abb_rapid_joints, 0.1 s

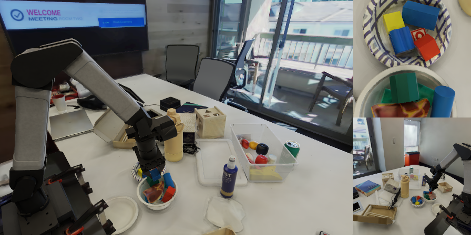R joints -16 109 55 -26 -22 -88, 334 -75 139, 26 31 -91, 94 -31 16, 27. Camera 55 -509 633, 58 67 -46, 75 -66 -1
MoveAbsJ [-16.5,109.1,55.4,-26.4,-21.9,-88.0], vmax, fine, tool0;
g_MoveTo 27.0;

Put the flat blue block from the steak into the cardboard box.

MoveAbsJ [-11.9,105.4,56.9,-29.9,-23.9,-82.0], vmax, fine, tool0;
g_MoveTo 21.5;
